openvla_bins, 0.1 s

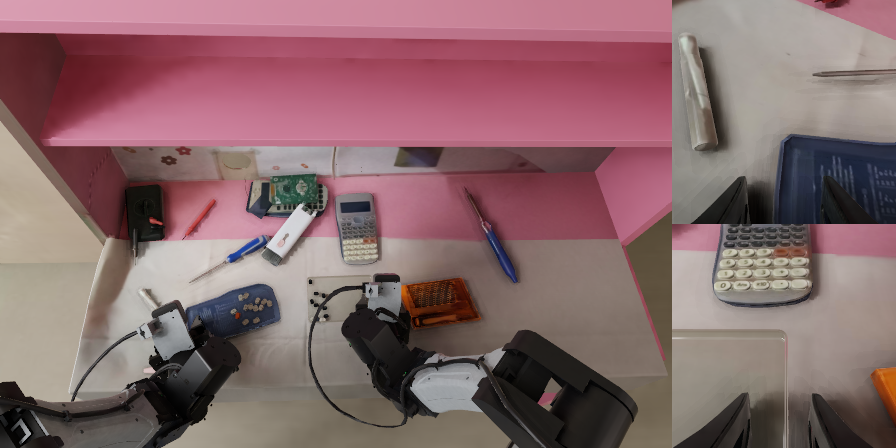R 67 140 892, -8 -46 88, 100 -3 7, 31. L -259 180 849, -25 -44 86, 91 -41 6, 37. Camera 858, 5 -49 -87

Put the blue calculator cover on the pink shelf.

128 128 128 127 129 128 63 127 130 130 126 127 129 62
